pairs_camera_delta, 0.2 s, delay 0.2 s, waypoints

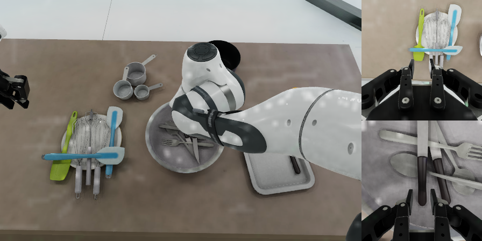R 46 -4 830, 0 45 89, -100 7 -3, 32. L -393 -41 555, 0 45 89, 100 -4 2, 33. Camera 790, 0 -45 -89

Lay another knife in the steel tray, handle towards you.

R: position x=-2 y=+8 z=+24 rotation rx=+0.4 ry=+0.0 rz=+0.2 grip=-1 | L: position x=+1 y=+0 z=+0 rotation rx=-0.1 ry=+0.1 rz=+0.0 grip=+1
